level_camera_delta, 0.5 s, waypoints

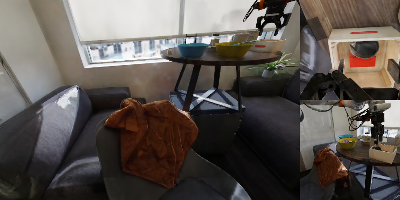R 699 51 818, 13 99 6, -42 0 91, 69. Camera 144, -3 49 87, 100 5 0

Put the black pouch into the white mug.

R495545502504500493499
